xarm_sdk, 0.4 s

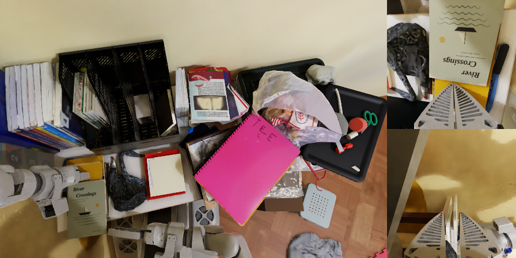R 195 141 21, 12 99 -11, 2 11 99, 33. L 382 248 36, 16 -12 -98, -19 97 -15, 0. Camera 298 -104 832, 30 -5 -95, -4 -100 3
right.set_servo_cartesian([195.3, 140.9, 20.8, 96.4, -0.3, 173.2])
right.set_gripper_position(231)
left.set_servo_cartesian([381.6, 247.8, 35.8, -171.4, 7.6, -168.0])
left.set_gripper_position(0)

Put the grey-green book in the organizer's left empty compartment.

right.set_servo_cartesian([199.5, 141.8, 24.0, 96.0, -0.1, 172.8])
right.set_gripper_position(241)
